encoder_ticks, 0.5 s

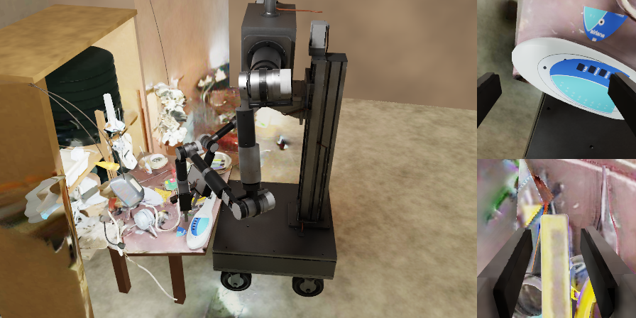R joints 107 -99 -136 -54 3 47 7, 391 45 30, 33 27 -90, 63 -78 0, 27. L joints -84 -75 141 -111 -5 95 -70, 367 268 163, 0 0 -100, 30 -96 0, 62. Torso joints 501. Base. Camera 28 1542 1319, 8 -82 -56, -100 -10 0
3260,922,501,1435,2078,2580,2129,27,1092,1198,3650,785,1992,3131,1252,62,501,0,0,2048

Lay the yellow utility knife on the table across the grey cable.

3279,912,482,1472,2090,2560,2144,27,1092,1198,3650,785,1992,3131,1252,62,501,0,0,2048
